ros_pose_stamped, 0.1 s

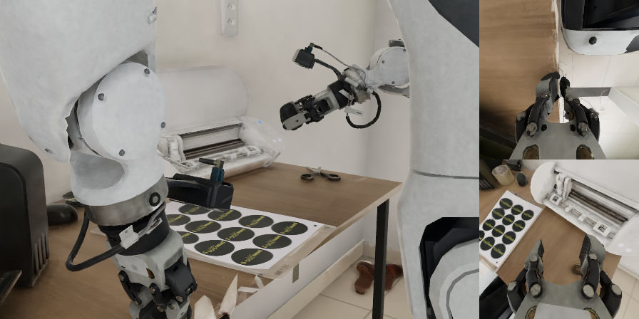R 401 -236 139, 72 51 -47, 58 -82 0, 71. L 199 323 25, -1 -34 -94, -100 1 1, 0. Camera -135 665 310, 57 -79 -23, -81 -59 0
right_pose: {position: {x: 0.4011, y: -0.2357, z: 0.1390}, orientation: {x: -0.816, y: -0.259, z: -0.492, w: 0.156}}
right_gripper: {position: 0.0713}
left_pose: {position: {x: 0.1989, y: 0.3226, z: 0.0248}, orientation: {x: 0.694, y: -0.699, z: 0.120, w: 0.126}}
left_gripper: {position: 0.0005}

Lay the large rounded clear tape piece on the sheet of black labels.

right_pose: {position: {x: 0.4011, y: -0.2356, z: 0.1392}, orientation: {x: -0.816, y: -0.258, z: -0.492, w: 0.156}}
right_gripper: {position: 0.0719}
left_pose: {position: {x: 0.2016, y: 0.3230, z: 0.0425}, orientation: {x: 0.694, y: -0.699, z: 0.122, w: 0.122}}
left_gripper: {position: 0.0000}
